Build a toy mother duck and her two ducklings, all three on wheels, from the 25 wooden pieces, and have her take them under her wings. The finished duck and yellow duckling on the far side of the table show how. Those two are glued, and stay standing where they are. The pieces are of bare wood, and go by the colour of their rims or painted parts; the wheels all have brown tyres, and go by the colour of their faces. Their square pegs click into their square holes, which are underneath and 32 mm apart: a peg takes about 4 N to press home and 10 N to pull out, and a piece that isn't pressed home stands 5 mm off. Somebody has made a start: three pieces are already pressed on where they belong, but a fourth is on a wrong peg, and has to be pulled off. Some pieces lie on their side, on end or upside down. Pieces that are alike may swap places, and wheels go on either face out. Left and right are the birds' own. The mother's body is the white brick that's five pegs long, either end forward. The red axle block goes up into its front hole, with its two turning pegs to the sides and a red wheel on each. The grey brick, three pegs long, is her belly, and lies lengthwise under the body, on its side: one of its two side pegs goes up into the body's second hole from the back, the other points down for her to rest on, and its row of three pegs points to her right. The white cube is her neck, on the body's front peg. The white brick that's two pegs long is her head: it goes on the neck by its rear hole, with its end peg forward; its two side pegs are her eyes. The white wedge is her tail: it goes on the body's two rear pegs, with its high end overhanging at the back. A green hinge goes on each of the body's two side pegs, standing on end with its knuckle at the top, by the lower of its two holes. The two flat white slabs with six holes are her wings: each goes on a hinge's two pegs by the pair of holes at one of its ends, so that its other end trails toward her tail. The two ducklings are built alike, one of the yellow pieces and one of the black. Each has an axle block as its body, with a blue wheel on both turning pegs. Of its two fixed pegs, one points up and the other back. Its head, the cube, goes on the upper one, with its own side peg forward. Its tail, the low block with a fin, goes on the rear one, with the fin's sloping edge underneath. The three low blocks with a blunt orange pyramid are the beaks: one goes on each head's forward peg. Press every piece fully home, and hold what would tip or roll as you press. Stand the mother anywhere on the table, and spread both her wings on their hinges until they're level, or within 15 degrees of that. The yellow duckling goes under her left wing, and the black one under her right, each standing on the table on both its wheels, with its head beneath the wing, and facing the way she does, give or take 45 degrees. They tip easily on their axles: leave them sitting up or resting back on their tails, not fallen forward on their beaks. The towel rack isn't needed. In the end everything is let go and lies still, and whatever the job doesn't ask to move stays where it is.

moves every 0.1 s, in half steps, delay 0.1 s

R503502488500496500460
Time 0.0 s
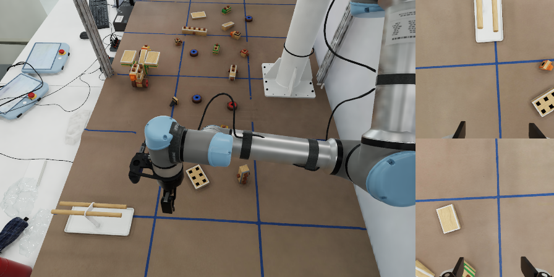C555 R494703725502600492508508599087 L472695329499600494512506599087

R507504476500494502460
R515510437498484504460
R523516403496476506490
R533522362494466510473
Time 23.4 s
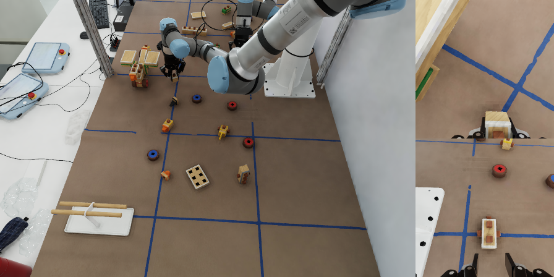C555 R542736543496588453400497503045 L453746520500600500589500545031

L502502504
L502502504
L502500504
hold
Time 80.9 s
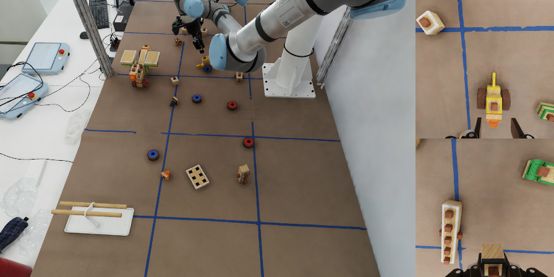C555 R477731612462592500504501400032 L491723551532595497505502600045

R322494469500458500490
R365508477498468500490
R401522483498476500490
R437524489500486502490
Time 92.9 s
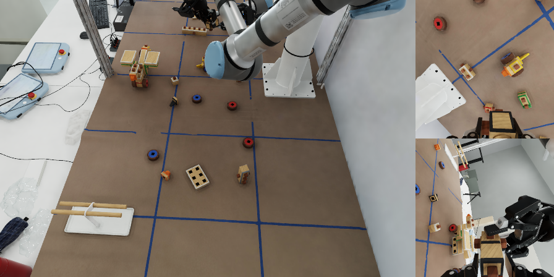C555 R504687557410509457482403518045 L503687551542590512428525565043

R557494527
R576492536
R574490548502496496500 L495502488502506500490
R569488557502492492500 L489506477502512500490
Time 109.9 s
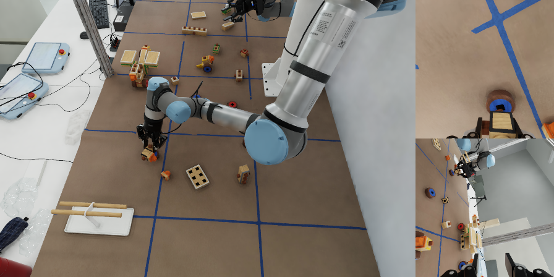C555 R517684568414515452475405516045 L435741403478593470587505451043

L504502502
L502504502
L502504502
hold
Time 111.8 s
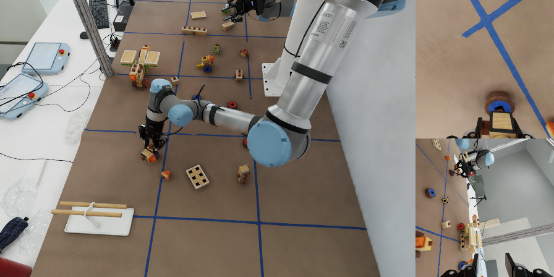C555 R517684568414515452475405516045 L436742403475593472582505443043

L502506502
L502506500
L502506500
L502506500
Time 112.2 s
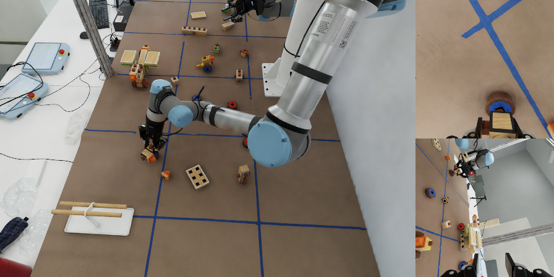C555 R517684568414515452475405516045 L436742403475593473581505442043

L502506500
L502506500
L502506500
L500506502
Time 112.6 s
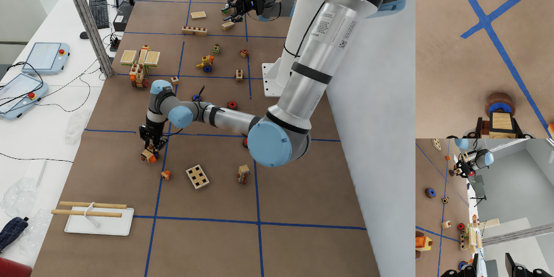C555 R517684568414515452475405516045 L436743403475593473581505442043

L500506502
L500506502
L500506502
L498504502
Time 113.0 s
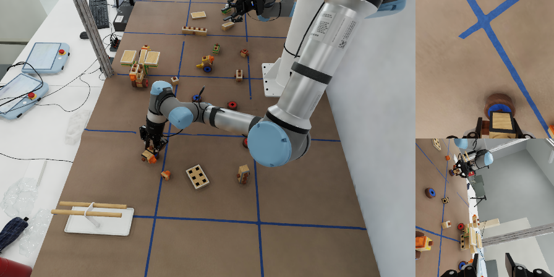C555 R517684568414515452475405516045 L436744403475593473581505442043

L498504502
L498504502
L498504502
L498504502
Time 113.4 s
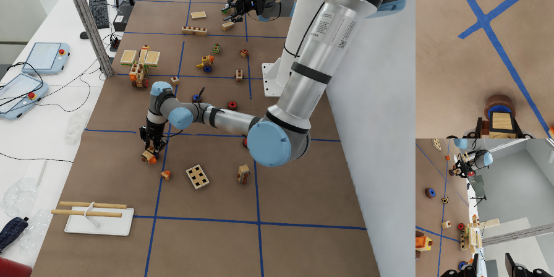C555 R517684568414515452475405516045 L436745403475593473581505442043

L500504502
hold
hold
hold
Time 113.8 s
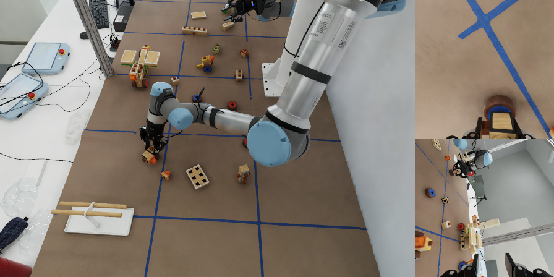C555 R517684568414515452475405516045 L436745403475593473581505442043

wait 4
L498500502502500498490
hold
L498502502
hold
L498500498
L498502496
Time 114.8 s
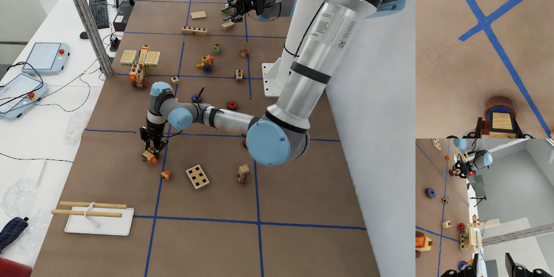C555 R517684568414515452475405516045 L436746404476594474581504442043

L498502496
L498500496
L500500496
L500500496
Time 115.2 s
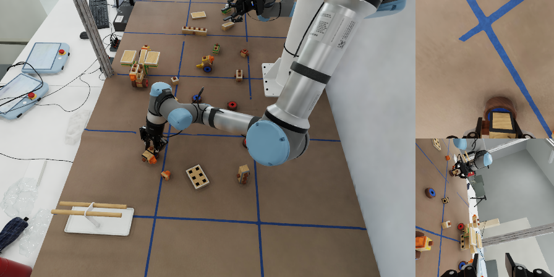C555 R517684568414515452475405516045 L436746404476594474581505442043

L500500496
L500500496
L500500496
L500500496
L500500496
L500500496
L500500496
L500500496
L500502496
L500502496
L500502496
L500502496
L500500500
hold
L500498500
hold
R498502494506496504500 L502492500
R496504490514494509500 L500486500
R489512475533484520500 L502466502
R484518463550476534500 L502446502502498500490
R477526445568464547500 L513424527510486504490
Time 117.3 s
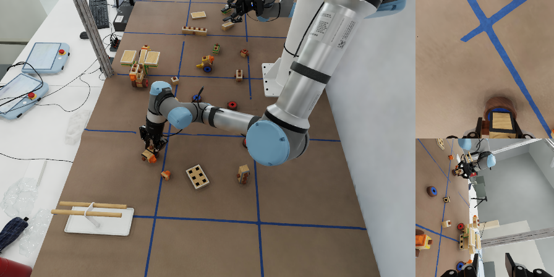C555 R517685567414514450478403509045 L436744404476594474581505442043

R473534433583458558500 L525406553520472507490
R462538422589454562500 L545404598535448510490
R454542414591454564500 L561408635547428512490
R450534420571464551500 L574420667557412509490
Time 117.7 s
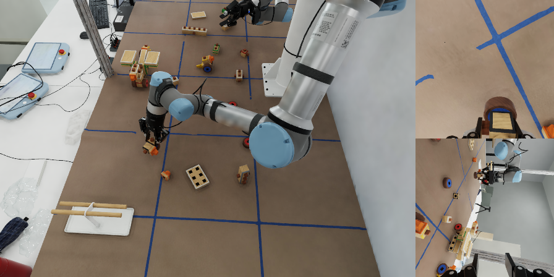C555 R514688560420514441501403476045 L438734411476595479587511451043

R449528430552474536500 L583430686562402505490
R458520450531484523500 L590440698566396499490
R468514464517490511500 L592444704566394493490
R479508479508496506500 L592446708565392487490
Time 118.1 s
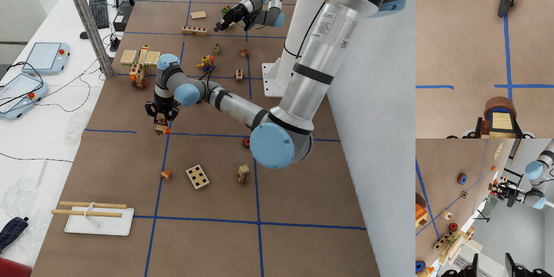C555 R508692551425516435521413455045 L447726431479598494598521492043

R487504487 L594446712563392481490
R494502492 L594446712561392473490
R496502496 L594446712558392467490
L594446712554394461490
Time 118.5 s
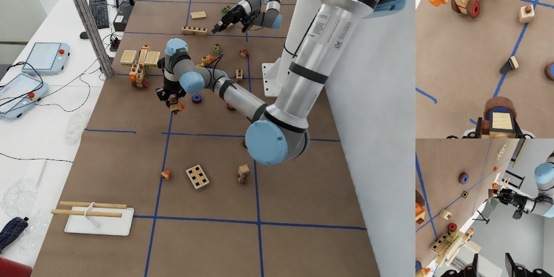C555 R506693549426516435523415453045 L458719456484598512591510541043

L594446712552396455490
L596446710548396450490
L596446710545398444490
L596446710541400438490
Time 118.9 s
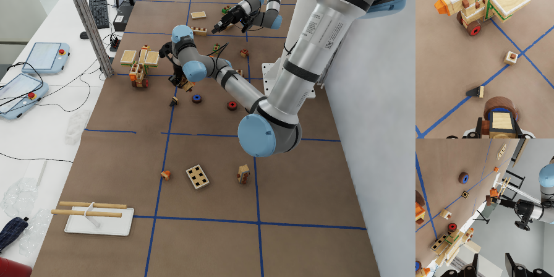C555 R506693549426516435523415453045 L469713482492595529564483575043

L596446710537402434490
L594448706531404428490
L594448704526408427490
L585454684521418431490
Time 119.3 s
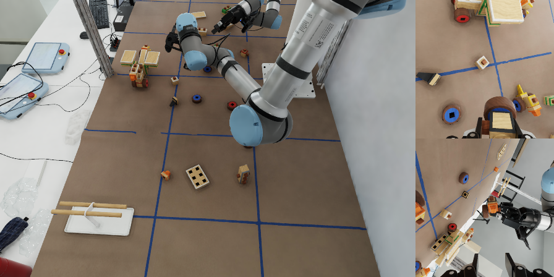C555 R506693549426516435523415453045 L481706510503590544515456588043

L576458663517430435490
L558468625512446449490
L545476594508460462490
L529484561505476476490
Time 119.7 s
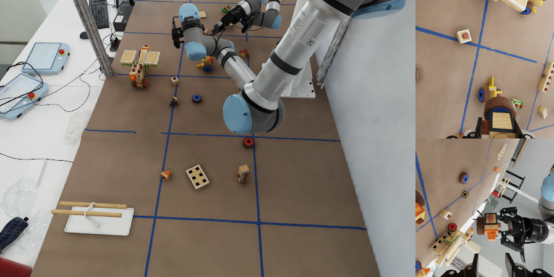C555 R506693549426516435523415453045 L489702526511585552481451585043

L518490537503486486490
L511496519502492492490
L506498510
L504500506
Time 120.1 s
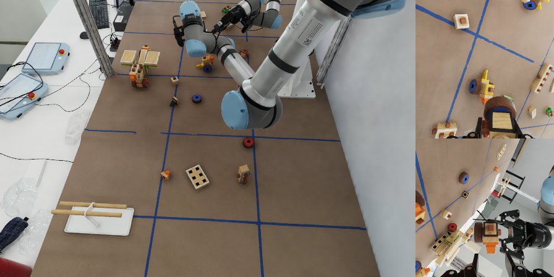C555 R506693549426516435523415453045 L491700532513583554471451582043

L504500504
L504500502
hold
hold
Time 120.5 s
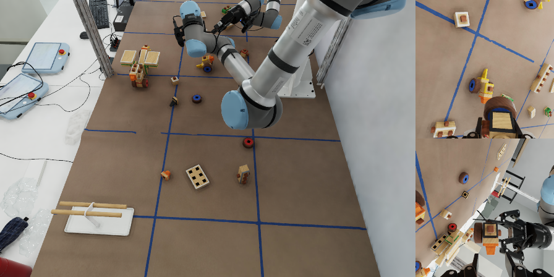C555 R506693549426516435523415453045 L492700532513583554469451582043

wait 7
R494500494
R487502487
R475504475
R462508464
R454512458
R450512454
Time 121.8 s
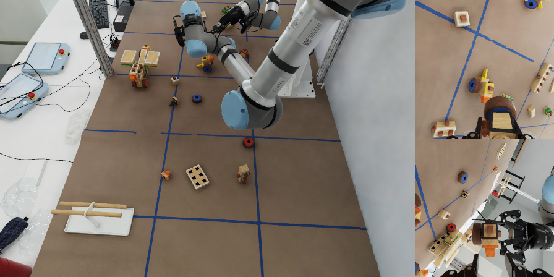C555 R503693547426516435523415453045 L492700532513583554470451582043

R452512458
R456510462
R464508470
R473508475
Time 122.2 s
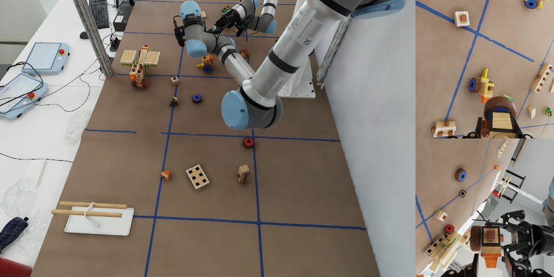C555 R498694541426516435523415453045 L492700532513583554470451582043

R479506483
R485504489
R490504492
R494502496
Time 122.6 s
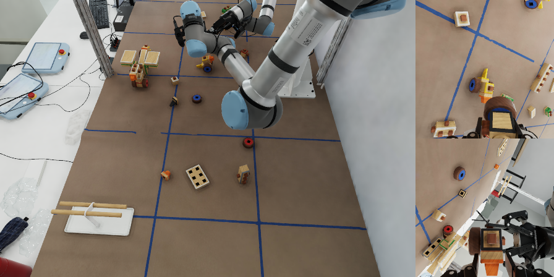C555 R495695539426516435523415453045 L492700532513583554469451582043

R496502498500500500460
R498502500500500500460
R498502500500500500460
hold
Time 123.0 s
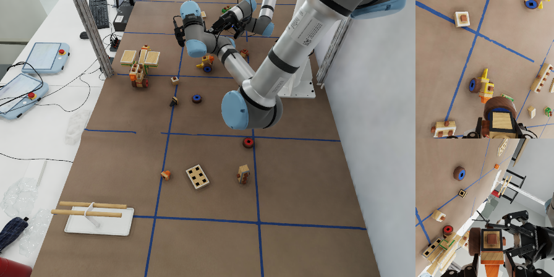C555 R495695539426516435523415453038 L492700532513583554469451582043

R500500500500500500468
R500500500500500500468
R500500500500500500468 L500500502500502500514
L500498502500502500514
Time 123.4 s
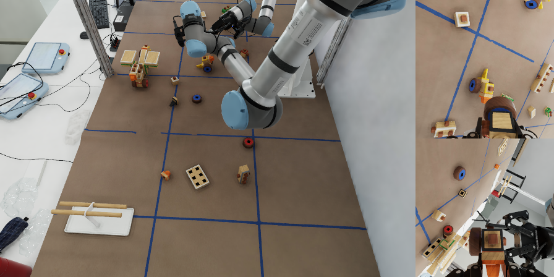C555 R495695539426516435523415453031 L492700532513583554469451582043

L500498502500502500513
L500498500500500500514
L500494498500500500510
L498492492
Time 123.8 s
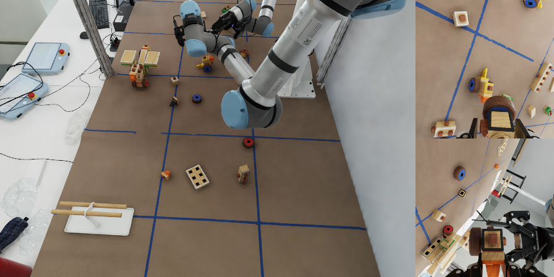C555 R495695539426516435523415453031 L492700533514583554470451582056

L495476482
L493460472
L478452451499514512500
L465448434497530522500
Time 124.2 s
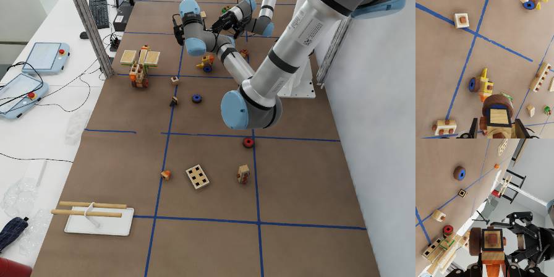C555 R495695539426516435523415453031 L492698531513583554470451582056

L450476426496556540500
L438504425495578554500
L432536429491594563489
L429556431489604567489
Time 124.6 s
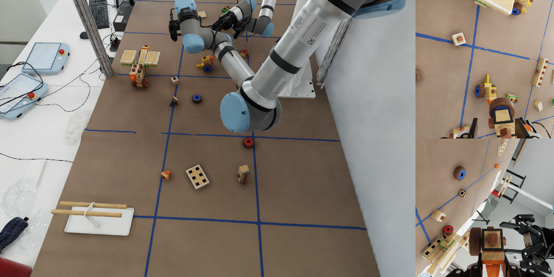C555 R495695539426516435523415453031 L486694523512586550494450586056

L429572433487610565489
L429578431485614563490
L431580431483618559500
L430578429481620557500
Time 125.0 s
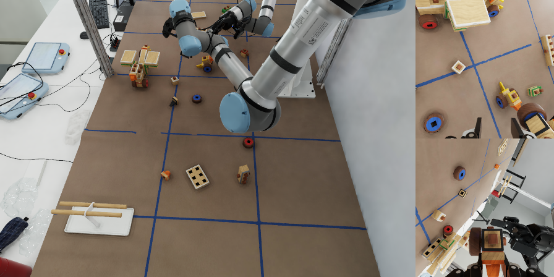C555 R495695539426516435523415453031 L478701516508591542546459579045

L432576427481622553500
L434576425478624549500
L438574423478624545500
L440572421476626541500
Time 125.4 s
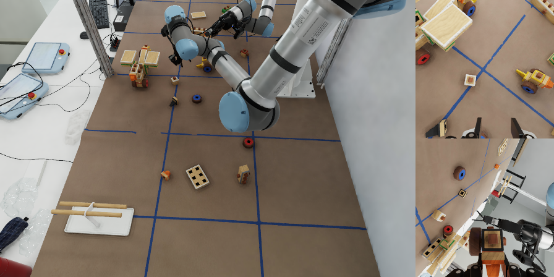C555 R495695539426516435523415453031 L469712506505596529589483541045

L442570417474626535500
L444568415473628531500
L446568413473628525500
L448568412471630521500
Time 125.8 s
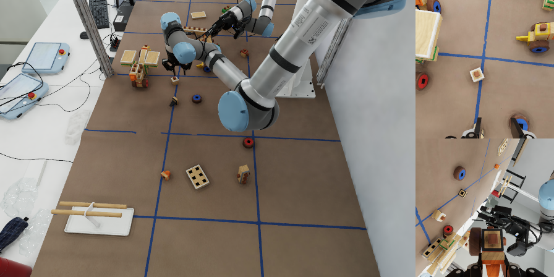C555 R495695539426516435523415453031 L463719498503598518600498497045

L452572412473626517500
L454578414473622513500
L465576432478596509500
L476572449484570505500
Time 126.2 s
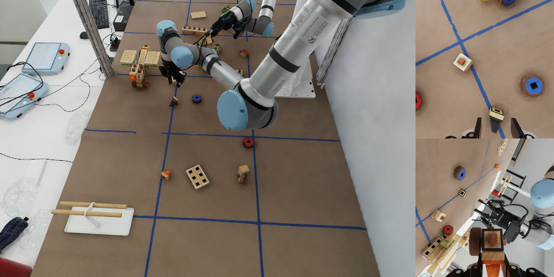C555 R495695539426516435523415453031 L457728488501600506585502447045

L487558471490542502500
L495546486494524500500
L500530494498512500500
L502520498
